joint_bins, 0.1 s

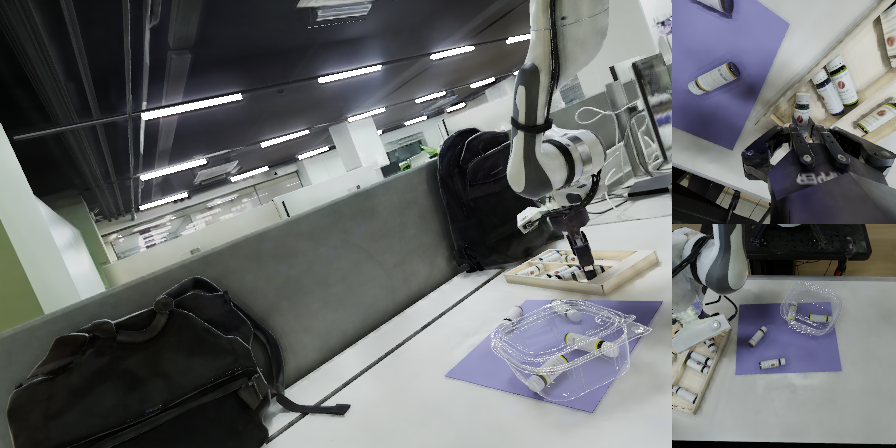R joints -23 40 -3 -115 7 153 117, 521 -265 26, -2 1 -100, 51 -86 -2, 22. Camera 70 576 393, 86 -51 -6, -49 -79 -37

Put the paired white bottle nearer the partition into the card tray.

128 128 128 128 128 128 128 0
